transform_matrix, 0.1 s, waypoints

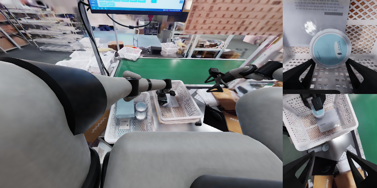R 489 -414 311, 26 40 -88, 94 -31 14, 89. L 509 -122 115, 8 -11 -99, -99 -9 -7, 82. Base. Camera 64 62 672, 69 -1 -73, 0 -100 2
right matrix: 0.218 0.940 0.261 0.489 0.864 -0.311 0.397 -0.414 0.455 0.139 -0.880 0.311; gripper: 0.089
left matrix: 0.077 -0.994 0.080 0.509 -0.990 -0.085 -0.108 -0.122 0.114 -0.070 -0.991 0.115; gripper: 0.082
base: 0.000 0.000 0.000

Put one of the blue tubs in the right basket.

right matrix: 0.221 0.938 0.267 0.489 0.862 -0.316 0.397 -0.414 0.457 0.142 -0.878 0.310; gripper: 0.090
left matrix: 0.077 -0.994 0.079 0.509 -0.991 -0.085 -0.108 -0.122 0.114 -0.070 -0.991 0.105; gripper: 0.075
base: 0.000 0.000 -0.001
